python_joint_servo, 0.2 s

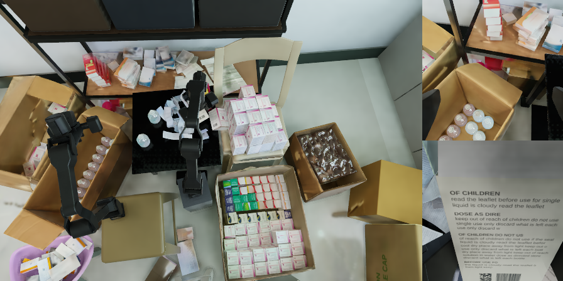R joints -20 111 92 -72 -1 -37, 340 -304 498, -1 1 -100, 30 -95 -2, 58. L joints 0 70 75 -45 0 1, 354 184 683, 76 0 -65, -1 -100 -1, 86. Camera -170 -222 1656, 30 -8 -95, -27 -96 0
right.servo_j([-0.343, 1.936, 1.610, -1.263, -0.009, -0.645])
right.gripper.move(0.058)
left.servo_j([-0.003, 1.228, 1.304, -0.784, 0.004, 0.010])
left.gripper.move(0.086)

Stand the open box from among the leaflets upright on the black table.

right.servo_j([-0.387, 1.823, 1.504, -1.146, -0.113, -0.684])
right.gripper.move(0.054)
